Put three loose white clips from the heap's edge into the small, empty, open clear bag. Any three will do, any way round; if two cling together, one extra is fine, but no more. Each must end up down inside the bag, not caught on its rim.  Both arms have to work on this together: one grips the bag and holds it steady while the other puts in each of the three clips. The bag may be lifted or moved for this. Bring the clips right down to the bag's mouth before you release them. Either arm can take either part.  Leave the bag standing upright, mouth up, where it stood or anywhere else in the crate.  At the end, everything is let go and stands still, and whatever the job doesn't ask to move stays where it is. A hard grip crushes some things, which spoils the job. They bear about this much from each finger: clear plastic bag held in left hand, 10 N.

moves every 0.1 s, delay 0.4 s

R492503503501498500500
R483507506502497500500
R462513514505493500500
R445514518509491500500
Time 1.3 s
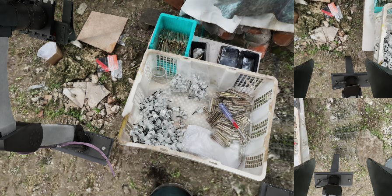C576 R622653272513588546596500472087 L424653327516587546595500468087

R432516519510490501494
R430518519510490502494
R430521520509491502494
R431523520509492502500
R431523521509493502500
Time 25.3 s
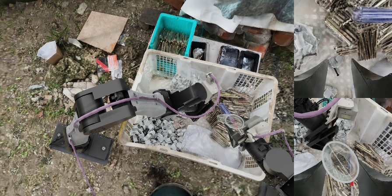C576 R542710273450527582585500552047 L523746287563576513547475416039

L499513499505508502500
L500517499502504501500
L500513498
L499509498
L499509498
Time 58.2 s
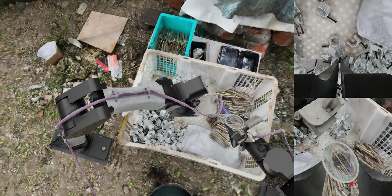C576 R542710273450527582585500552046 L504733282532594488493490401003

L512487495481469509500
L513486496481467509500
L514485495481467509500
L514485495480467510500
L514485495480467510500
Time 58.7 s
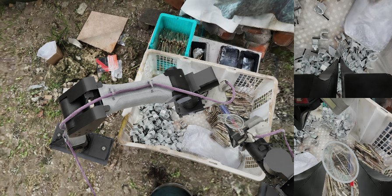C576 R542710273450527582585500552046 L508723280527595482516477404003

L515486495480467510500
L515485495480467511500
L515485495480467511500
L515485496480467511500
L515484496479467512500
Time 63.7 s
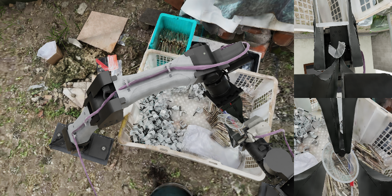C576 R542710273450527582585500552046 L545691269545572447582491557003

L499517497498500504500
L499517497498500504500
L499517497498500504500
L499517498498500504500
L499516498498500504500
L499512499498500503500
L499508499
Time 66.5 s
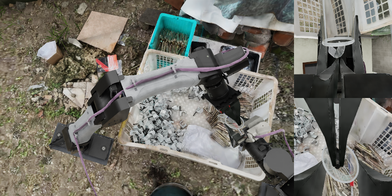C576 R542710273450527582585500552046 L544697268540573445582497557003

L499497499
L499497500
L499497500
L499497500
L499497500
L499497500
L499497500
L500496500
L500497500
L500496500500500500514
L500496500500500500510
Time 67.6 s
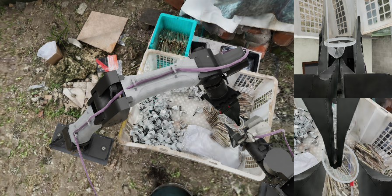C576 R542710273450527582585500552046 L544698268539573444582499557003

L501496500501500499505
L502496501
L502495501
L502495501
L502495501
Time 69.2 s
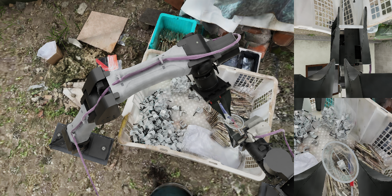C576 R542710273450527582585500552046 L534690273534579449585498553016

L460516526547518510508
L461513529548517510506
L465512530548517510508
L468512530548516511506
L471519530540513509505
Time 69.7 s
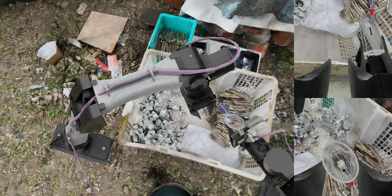C576 R542710273450527582585500552046 L519699276515598484595490530029

L473526530533510507500
L478543526523506506500
L483557521515503507500
L490556515510502506500
L493556512507502507500
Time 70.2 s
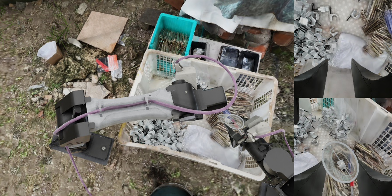C576 R542710273450527582585500552046 L508710278505596526600494505039

L496542510506502505500
L500528510506502503500
L500516510506501502500
L499511510507501502500
L498506510507501502500
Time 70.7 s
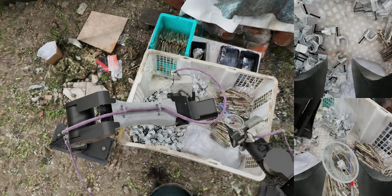C576 R542710273450527582585500552046 L504735283501592539600499500040

L497503510506501502500
L497501509506501502500
L497501509506501502500
L497501509506501502500
L497501509506501502500
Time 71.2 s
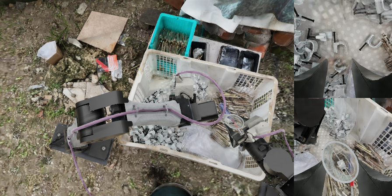C576 R542710273450527582585500552046 L505741283501592539600499500040

L497501509506501502500
L498500508505501502500
L498500506503501501500
L499500503
L499500502
L499500502
hold
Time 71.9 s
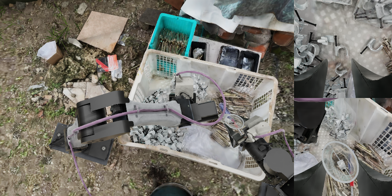C576 R542710273450527582585500552046 L504742285500590543600500500040

L499499502
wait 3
L500504501
L501508501
L501512501
L499515500500500502500
L499515500
L500515500
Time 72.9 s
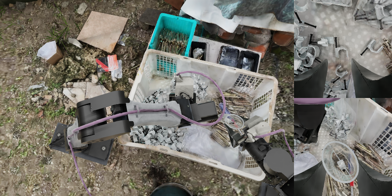C576 R542710273450527582585500552046 L505742285501590544600500499040

L501514499499500501500
L500514499
L500509499
L501504499
L501504499
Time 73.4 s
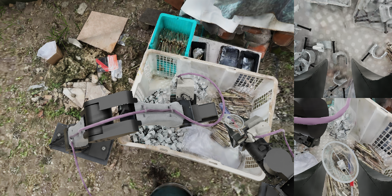C576 R542710273450527582585500552046 L505748285500590544600501499040

L501504499
L501503499
L501503499
L501503499
L501503499
L501503499
L501503499
L501503499
L501503499
L501503499
L501502499
L502501499
L502501499499500500495
L502501499499500500495
L501501499499500500494
L499501499499500500494
L499501499499500500494
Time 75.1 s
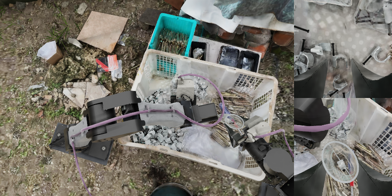C576 R542710273450527582585500552046 L505750285499590544600502499039

L498501498499501501494
L497501498499500501494
L497501498499500501494
L497501498499500501494
L496501498499500502494
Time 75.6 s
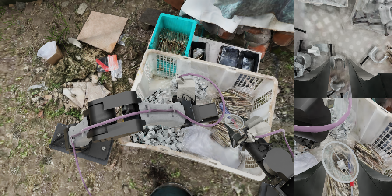C576 R542710273450527582585500552046 L506750286500590544600500499029

L496501498499500502495
L497501498499500501495
L497501498499500501507
L496501498
L496501498
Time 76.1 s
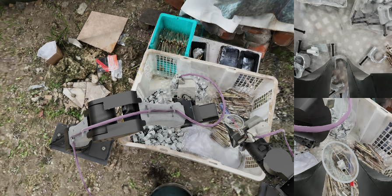C576 R542710273450527582585500552046 L506750286501590544600500499024

L496501498
L496501498
L496501498
L497501498
L498501499
L498501498
L498501498
L498501499
L498501499
L498501499
L498501498
L498501498
L498501499
L502492500500500499500
L506483500500500496500
L506481501501500496500
L506479501501500496500
L507477502501500495500
L509475502501500494500
L507482502501500495500
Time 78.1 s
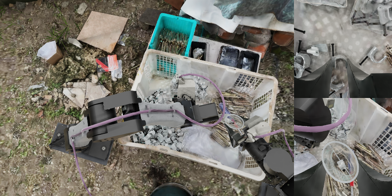C576 R542710273450527582585500552046 L506750286500590544600500499024

L505489502501500497500
L505489502501500497500
L505489502501500497500
L505488502501500497500
L505488502501500497500
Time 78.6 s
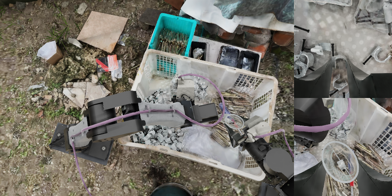C576 R542710273450527582585500552046 L505750285498590543600503499024

L505489502501500497500
L506489502501500497500
L506489502501500497500
L506488502501500497500
L506488502501500496500
L507489502501500496500
L506489502501500497500
L505488502501500497500
L506489502501500496500
L514478503502500493500
L521468505502500491500
L523459504502500491500
L526450504502500490500
L527439502502500489500
L525433499502500489500
L527430496495497487500
L530430492488493484500
L534430489479489481500
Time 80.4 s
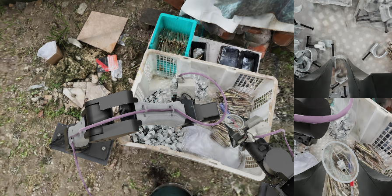C576 R542710273450527582585500552046 L505745285497590543600504499024

L534430487474486479500
L534434487471483480500
L533438484469483481500
L534436481468483481500
L533435480467483481500
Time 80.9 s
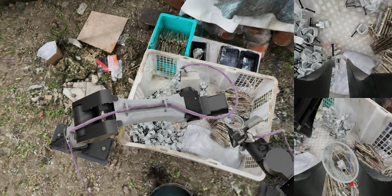C576 R542710273450527582585500552046 L509726282499595530600500503024

L533437481467483482500
L532440481466483483500
L538449485472486486500
L542458488478489490500
L547473492486493493500
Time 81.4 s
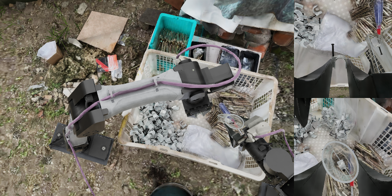C576 R542710273450527582585500552046 L518706277512599494596490526024

L549483494491495494500
L540492494495497495500
L530497489497498496500
L519495488498498497500
L514491491498498496500
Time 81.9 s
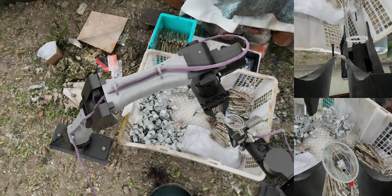C576 R542710273450527582585500552046 L532693274525592470590490542024

L508493494498498498500
L504496496497498499500
L504496496498498499500
L503494496
L503494496
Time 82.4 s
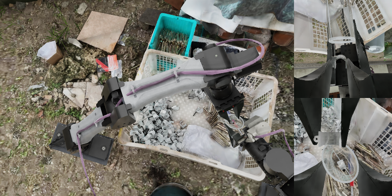C576 R542710273450527582585500552046 L540695272525591468590490543024

L503494496
L503494496
L503494496
L503494496
L503495497
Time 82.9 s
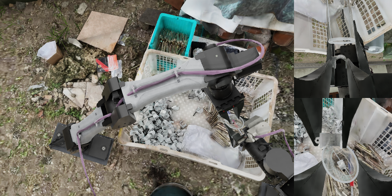C576 R542710273450527582585500552046 L540696272525592468589491544024

L502495499
L502495500
L502496500
L502496500
L502496500
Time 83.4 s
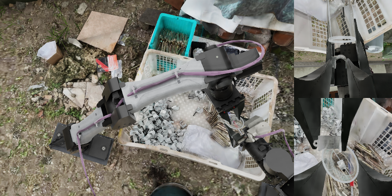C576 R542710273450527582585500552046 L541695271525591467589492545024

L502496500
L502496500
L502496500
L502496500
L502496500
L504498500
L506501501499501497500
L507504501
L507508501499501499500
L503512501
L502513501499500502500
L502506501
L501504501
L501504501
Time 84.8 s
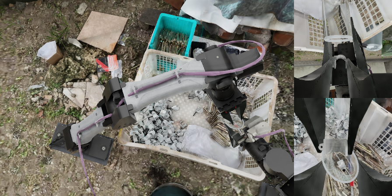C576 R542710273450527582585500552046 L542696271527590466589491545024

L501503501
L501503501
L501503501
L502503501
L501503501
L501503501
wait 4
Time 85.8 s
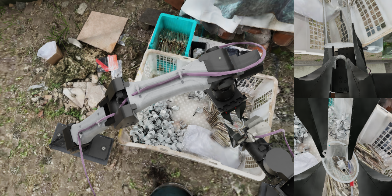C576 R542710273450527582585500552046 L543698271525591466589492545024

hold
hold
L500501501500500500514
L500501501500500500510
L500501500500500500505
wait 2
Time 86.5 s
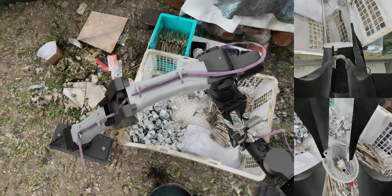C576 R542710273450527582585500552046 L543698271526590466589492545026

hold
hold
hold
L490488512501500498500
L481474523502500496500
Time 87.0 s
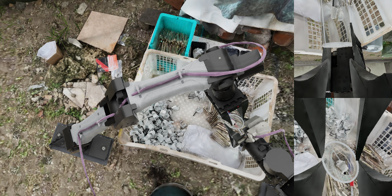C576 R542710273450527582585500552046 L543698271526590466589491545034

L474472529504505494500
L469467533507510491500
L467472525512523488500
L467481514516534487500
L466490509519541487500
